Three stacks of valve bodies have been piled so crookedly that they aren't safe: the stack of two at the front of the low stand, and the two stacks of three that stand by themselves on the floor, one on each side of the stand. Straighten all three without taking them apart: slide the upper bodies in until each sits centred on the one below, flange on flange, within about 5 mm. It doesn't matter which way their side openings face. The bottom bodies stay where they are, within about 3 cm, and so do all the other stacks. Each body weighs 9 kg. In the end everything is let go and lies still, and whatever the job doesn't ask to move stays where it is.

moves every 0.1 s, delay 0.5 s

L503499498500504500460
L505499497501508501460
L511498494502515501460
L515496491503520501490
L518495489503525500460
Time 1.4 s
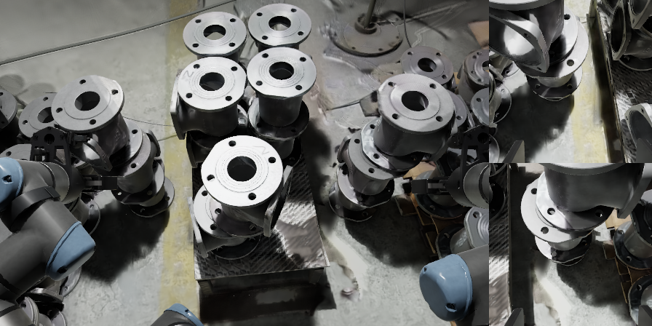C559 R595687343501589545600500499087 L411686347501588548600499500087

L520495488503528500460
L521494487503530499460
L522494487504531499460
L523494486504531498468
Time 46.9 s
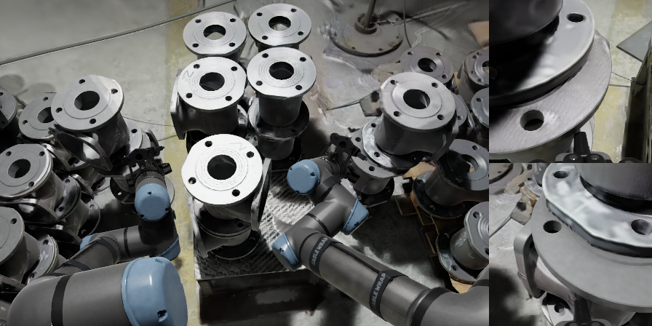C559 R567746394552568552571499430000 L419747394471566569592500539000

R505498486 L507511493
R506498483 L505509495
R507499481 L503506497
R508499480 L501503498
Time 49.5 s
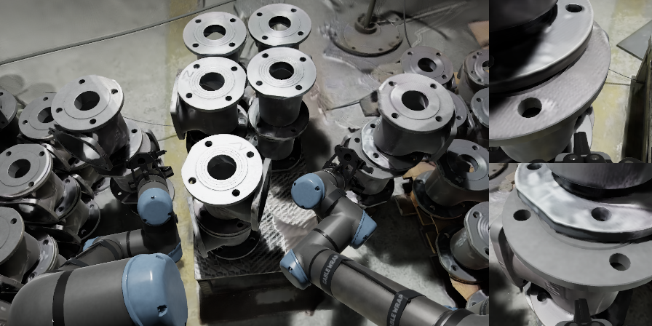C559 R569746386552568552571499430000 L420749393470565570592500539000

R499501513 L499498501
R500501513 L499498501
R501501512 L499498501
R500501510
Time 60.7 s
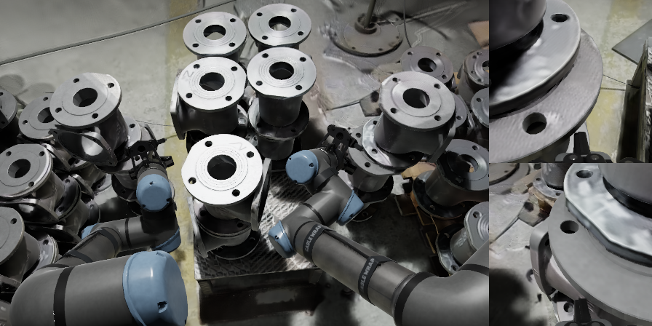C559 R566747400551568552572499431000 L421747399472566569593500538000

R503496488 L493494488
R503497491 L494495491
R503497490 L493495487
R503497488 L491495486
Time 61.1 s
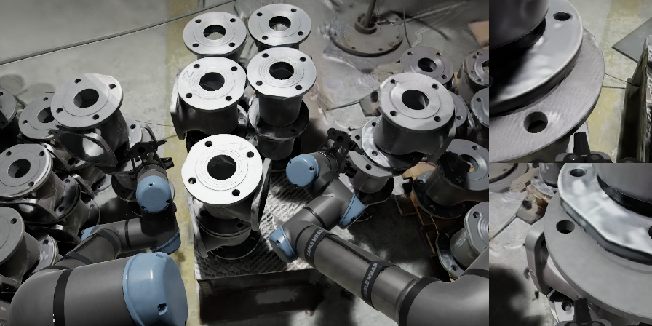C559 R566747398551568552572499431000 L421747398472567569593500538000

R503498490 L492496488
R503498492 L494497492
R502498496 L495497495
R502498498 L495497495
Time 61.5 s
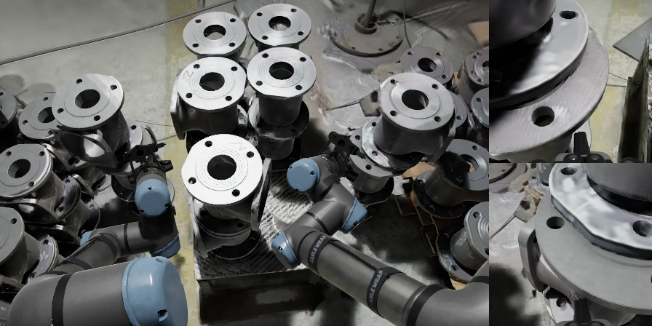C559 R567746395551568553572499431000 L420747395472566569593500538000

R502498499 L496497496
R501498500 L497498498
L497498499
L497498499
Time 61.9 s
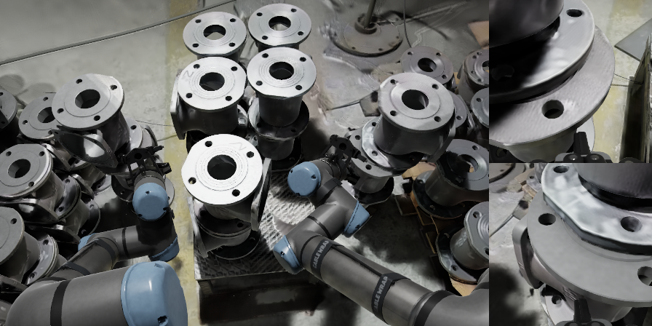C559 R567746392551568553572499431000 L419746393472566569592500538000

L497498499
R499499502 L500500499502500501500
R496499503501499500500 L502501500503501502500
R494500508501498500500 L502504505503501502500
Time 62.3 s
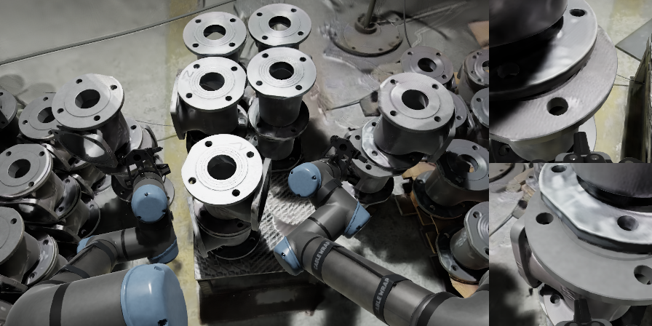C559 R567746392551568553572499431000 L419746393472566570593500538000

R493501512501497500500 L502507509
R493502515501496500500 L502509511
R496503516501496500500 L499508511
R500500500500500500500 L500500500
R500500500500500500500
R500499497 L500499498
L500498498
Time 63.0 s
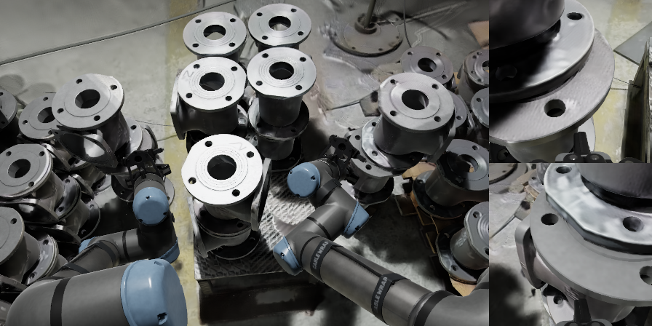C559 R566746394550568554573500432000 L419746393471564571593500537000

L500498498
hold
hold
hold
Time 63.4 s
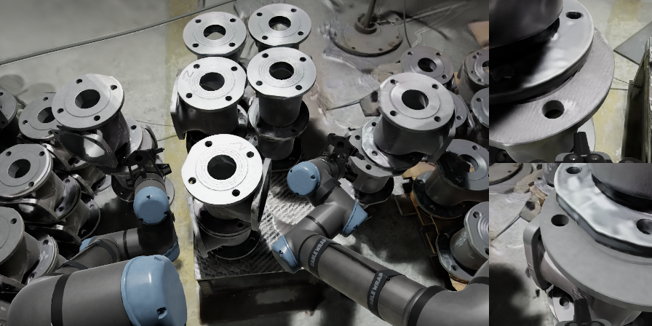C559 R566747395550567555574500433000 L419747394471564571593500537000

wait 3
R500501502500498500500 L502500498500500499500
R500502504501497499500 L503500497499501499500
R500502504501497499500 L503500497
R500502504 L503503498
R501503505 L503505499
R500503505 L504506500
R500503505 L504506501
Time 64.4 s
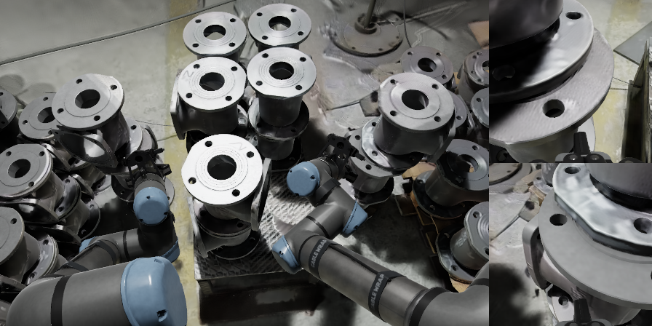C559 R565746395549567555574500433000 L419746394471564572593500537000

R500502505 L503506502
R500501505 L503505503
R500501505 L502505503
R500501504 L501505503
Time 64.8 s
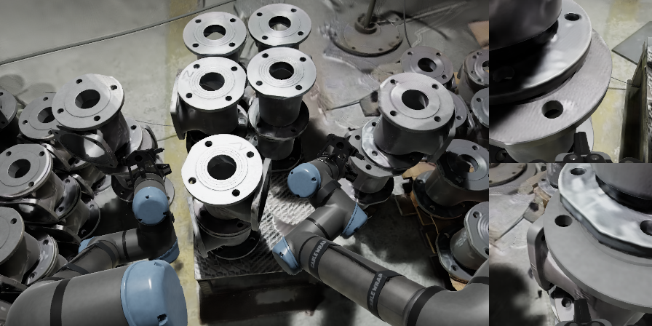C559 R565747396549567556576500434000 L420746393472564571593500537000

R500501504 L501505503
R500501504 L501505503
R500501504 L501504503
R500501504 L501504502
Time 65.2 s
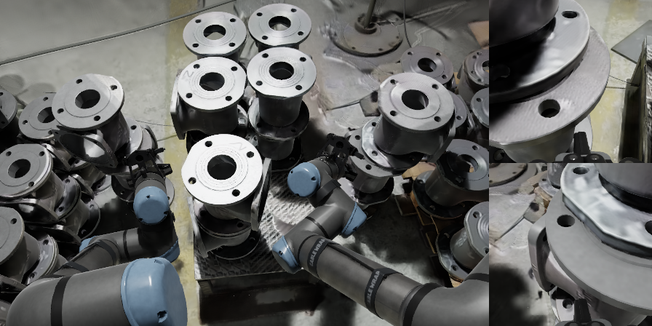C559 R565747396549567556576500435000 L420746394472564571593500536000

R501501504 L501504502
R501501504 L500504502
R501501504 L500504502
R501501504 L499503502
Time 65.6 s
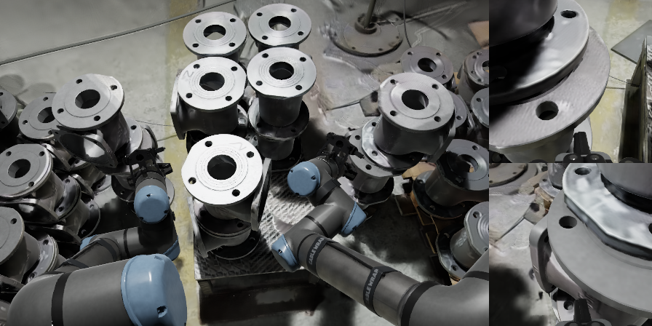C559 R565747397549566556576500435000 L420747395472564571593500536000

R501501503 L500503502
R500500502 L500503501
L500503500
L501503500
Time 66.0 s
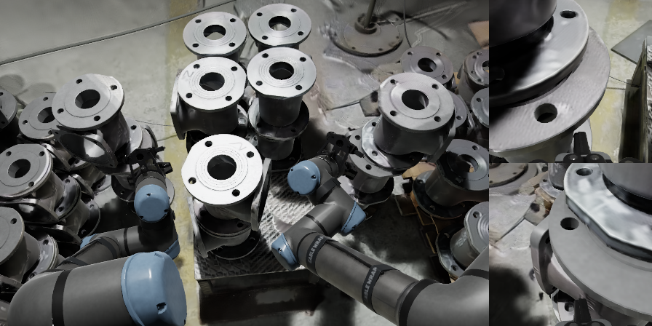C559 R566748398549566556576500435000 L420747396472564571593500536000

L501503499
L501503499
L501502499
hold
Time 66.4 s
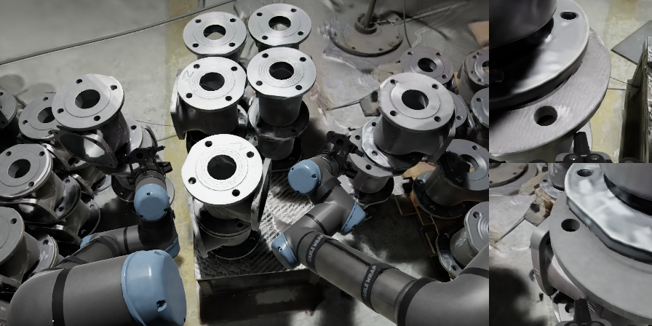C559 R566748399549567556576500435000 L420748396472564571593500536000

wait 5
R502500500 L499499501
R503500501 L498499502
R503500501 L497499502
R503500501 L497499503
R503500501 L496499503
R503499501 L496498503
R503499501 L496498502
R504498501 L496497502
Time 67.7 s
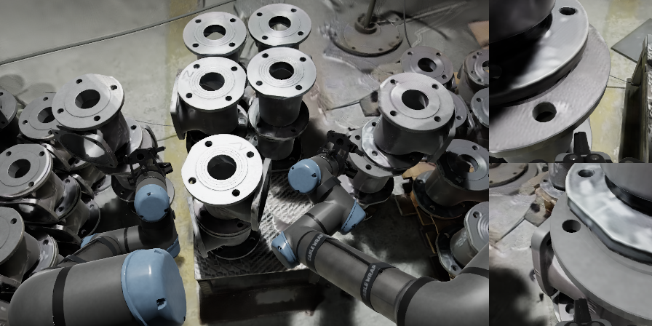C559 R566748399549567556576500435000 L420748396473565571593500536000

R504497501 L496496502
R504497501 L496495502
R505496501 L496494502
R505495501 L495494503
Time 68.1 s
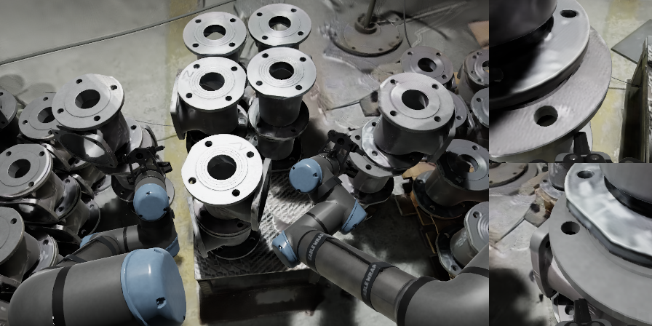C559 R567748399549567556576500435000 L419748396473565571593500536000

R505495501 L495494503
R505494502 L495494503
R506494502 L495493503
R506494502 L494493503
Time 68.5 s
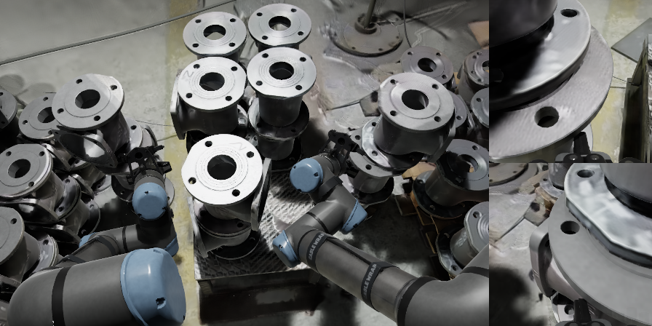C559 R567748399549567556576499435000 L419748397473565571593500536000

R506493502 L494492503
R506493502 L494492504
R506493502 L493491504
R506493502 L493491504
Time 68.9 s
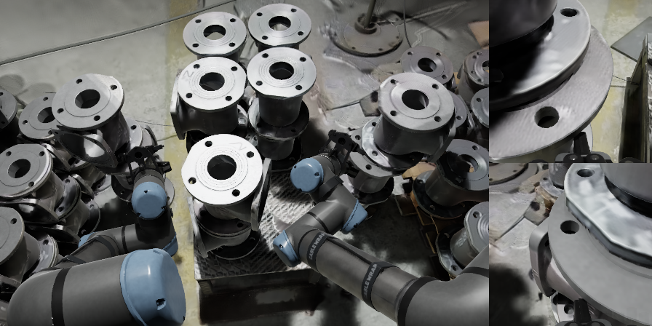C559 R567748399548567556576499435000 L419748397473566571593500536000

R506493502 L493491504
R506493502 L493490504
R506494502 L493490504
R505494502 L493491504
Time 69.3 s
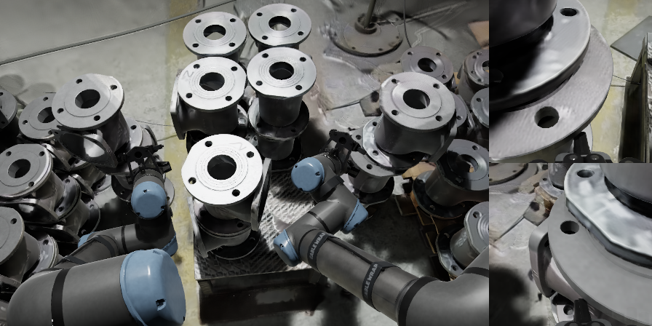C559 R567748399548567556576499435000 L419748397474566570594500535000

R505494502 L493490504
R504494502 L493490504
R504495502 L493490504
R504495502 L493490504
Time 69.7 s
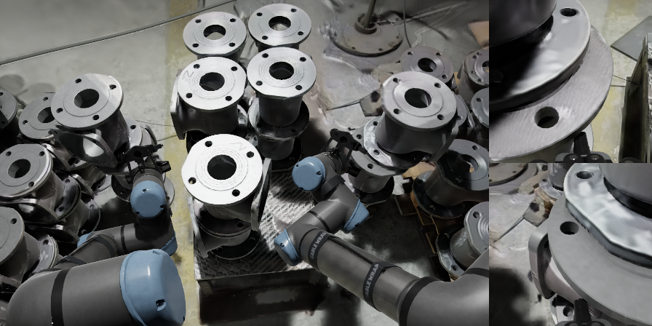C559 R568747399548567556576499435000 L419748397474566570594500535000

R503495503 L493490505
R503495503 L493490505
R503495503 L494491505
R503496503 L494491505
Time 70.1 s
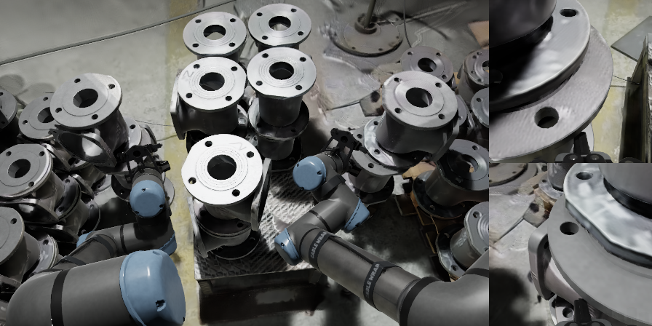C559 R568747400548567556576499435000 L418748397474566570594500535000

R503496503 L495492504
R503496504 L495492504
R503496504 L495492505
R503496504 L496492505
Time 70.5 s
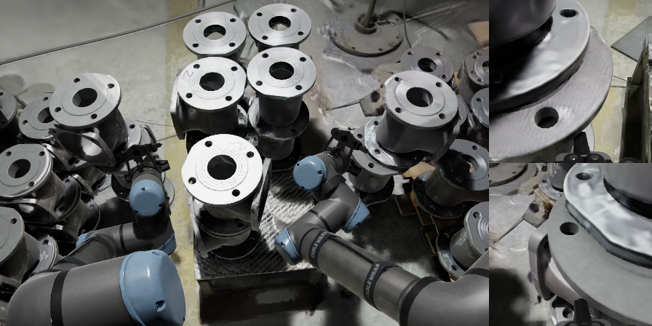C559 R568747400548567556576499435000 L418747397474566570594500535000

R503496504 L496492505
R502496504 L496492505
R502496504 L497493505
R502496504 L497493505
R502496504 L497493505
R503496504 L497493505
R503496504 L496493505
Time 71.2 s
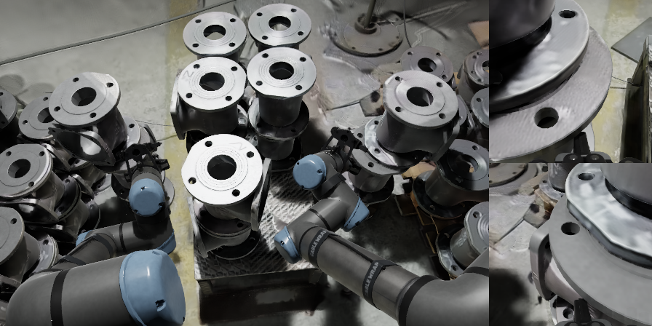C559 R568747401548567556576499435000 L418747398474566570594500535000

R503496505 L496493506
R503496505 L496492506
R502496505 L496492506
R502496504 L497493506
R502496504 L497493505
R502496504 L497493505
R503496503 L496493504
R503496503 L496493504
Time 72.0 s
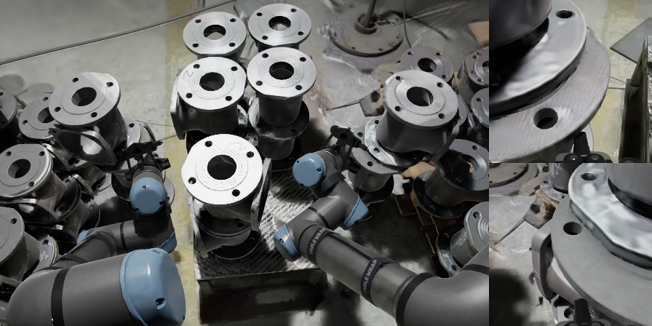C559 R568747402548567556576499435000 L418747399474566570594499535000

R503496502 L496493504
R503496502 L496493504
R503496502 L496493503
R503496502 L496493503
R503496502 L496493503
R503496502 L496493503
R503496502 L496493503
R503496502 L495493503
R503496502 L495493503
R503496502 L495493503
R503496502 L496493503
R503496502 L496493504
R503496502 L496493504
R503496503 L496493504
R503496503 L496493505
R503496503 L496493505
R503496503 L496493505
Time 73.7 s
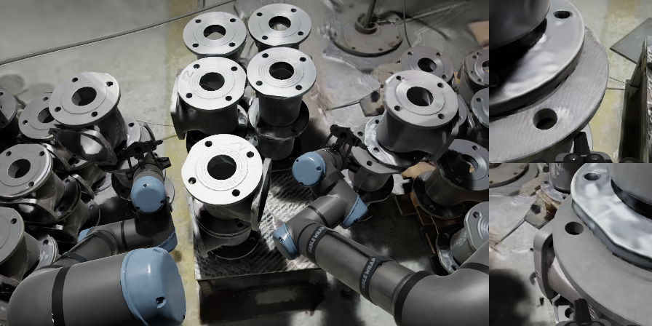C559 R568747403548567556576499435000 L419747400474566570594499535000

R503496503 L496493505
R503496504 L496493504
R503496504 L496493504
R503496504 L496493505
R503496504 L496493505
R503496504 L497493505
R503496504 L497493505
R503496504 L497493505
R503496504 L497493506
R503496504 L496493506
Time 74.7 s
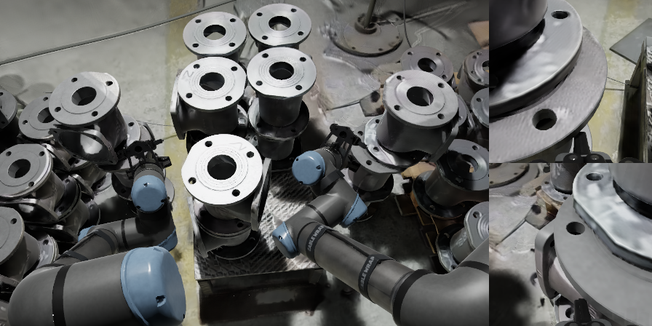C559 R568747403548567556576499435000 L419747400474566570594499535000

R503496504 L496493506
R503496504 L496493506
R503496504 L496493505
R503496505 L496494505
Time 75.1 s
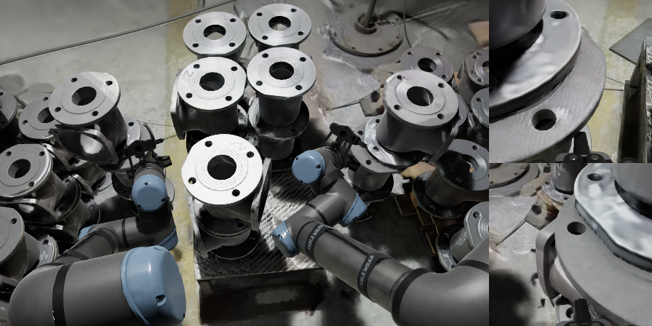C559 R568747404548567556576499435000 L419747400474566570594500535000

R503496505 L496494505
R503496505 L496494505
R503496504 L496494505
R503496504 L496493506
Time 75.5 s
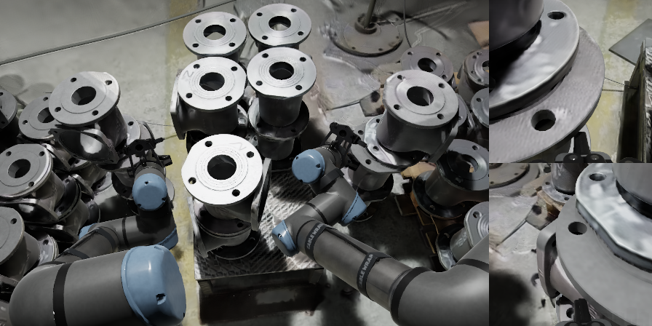C559 R568747404548567556576499435000 L419747401474566570594499535000

R503496504 L496493506
R503496504 L496493506
R503496504 L496493505
R503496504 L497494505
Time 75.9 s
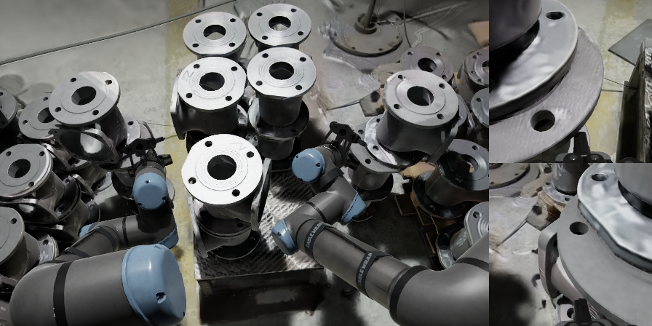C559 R568747405548567556576499435000 L420747402474566570594499535000

R503496505 L497494505
R503496505 L497494505
R503496505 L496494506
R503496504 L496493506
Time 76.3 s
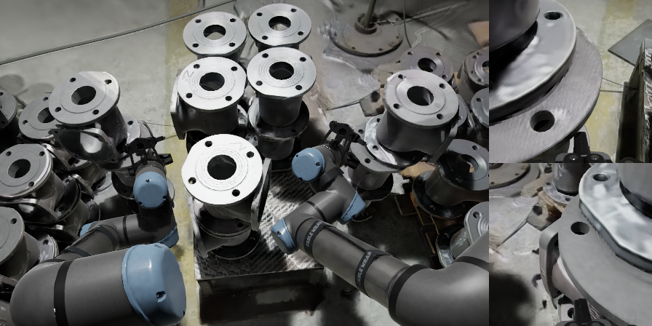C559 R568747405548567556576499435000 L420747402474566570594499535000

R503496504 L496493506
R503496504 L496493505
R503496504 L496493505
R503496504 L496494505
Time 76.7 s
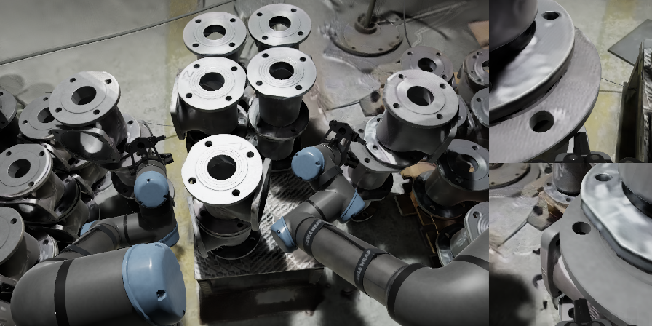C559 R568747406548567556576499435000 L420747403474566570594499535000

R504496504 L496493505
R504496505 L496493505
R504496505 L496493505
R504496505 L496493506
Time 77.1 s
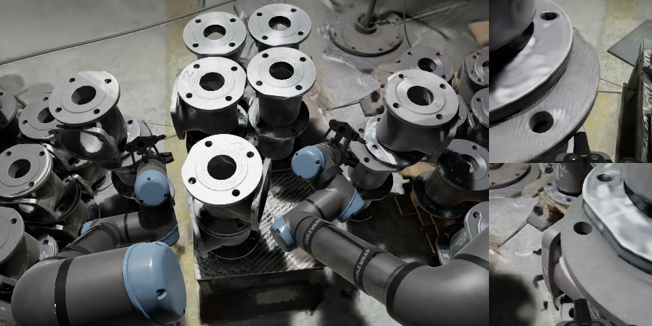C559 R568747407548567556576499435000 L420747403474566570594499535000

R503496504 L496494506
R503496504 L496493506
R503496504 L496494505
R503496504 L496494505
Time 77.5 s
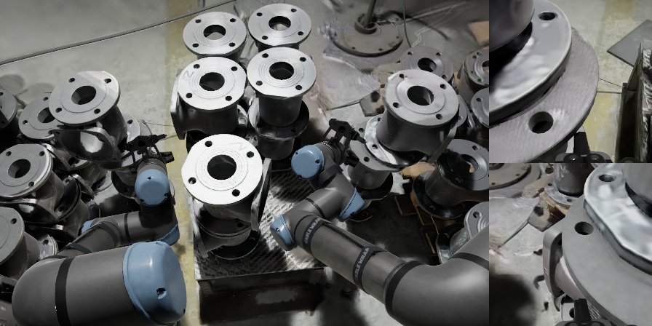C559 R568747407548567556576499435000 L421747404474566570594499535000

R504496504 L496494505
R504496504 L495494505
R504496504 L495493505
R504496503 L495493505
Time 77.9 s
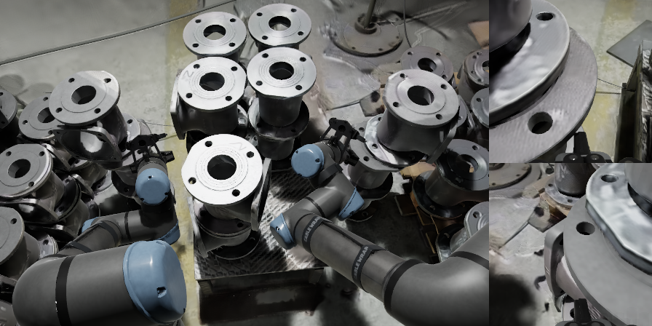C559 R568747408548567556576499435000 L421747405474566570594499535000

R504497503 L495493504
R504497502 L495494504
R504497502 L495494503
R504497502 L495494503
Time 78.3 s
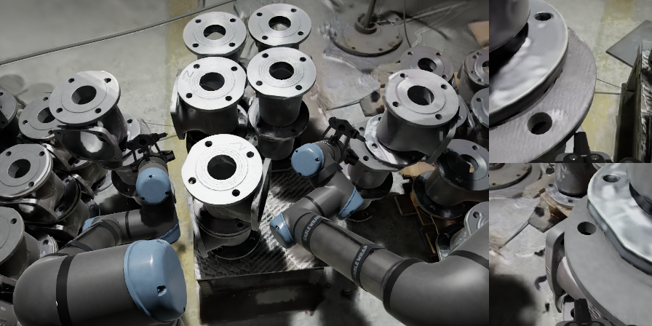C559 R568746409548567556576499435000 L421747405474566571594499535000

R503497502 L495494503
R504497501 L495494503
R503496501 L495494503
R504496501 L495493503
R504496501 L494493503
R504496501 L494493503
R504496501 L494493503
R504496501 L494493503
R504496501 L495493503
R504496502 L495493503
R504496502 L495493504
R504496502 L495493504
R504496503 L495493504
R503497503 L495494504
R503497503 L495494504
R503497503 L495494504
R504497503 L495494504
R504496503 L495493505
R504496503 L495493505
R504496503 L495493505
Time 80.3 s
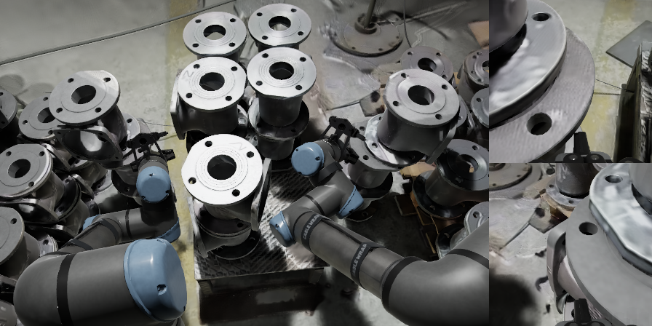C559 R568747409548567556576499435000 L421747406474566570594499535000

R504496504 L495494505
R504496504 L496494505
R504497504 L496494505
R504497504 L496494505
R504497504 L495494505
R504496504 L495494505
R504496504 L495494505
R504496504 L495494505
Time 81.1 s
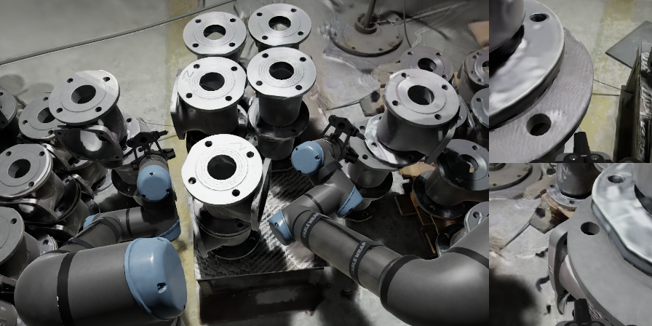C559 R568747410548567556576499435000 L421747407474566571594499535000

R504496504 L495494505
R504496503 L495494505
R504497503 L495494505
R503497502 L495494505
